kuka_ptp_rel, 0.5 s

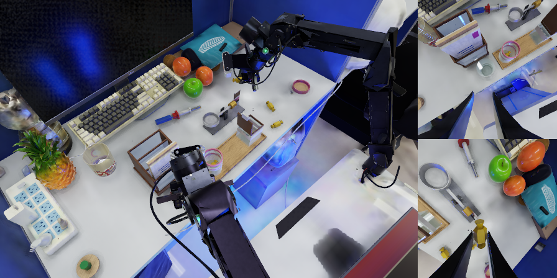R joints 21 117 112 -57 1 -42, 475 -131 152, 41 13 -90, 82 -50 29, 20. L joints -14 56 55 -56 3 11, 246 239 172, 49 -18 -85, -40 -91 -3, 31. Camera 18 368 766, 44 -35 -83, -62 -78 0

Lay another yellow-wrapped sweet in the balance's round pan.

R: PTP_REL {A1 6.69, A2 3.46, A3 9.00, A4 -3.46, A5 1.18, A6 0.93}
R: GRIP(7.1)
L: PTP_REL {A1 4.71, A2 -5.73, A3 -2.64, A4 0.14, A5 1.66, A6 -0.12}
L: GRIP(32.2)
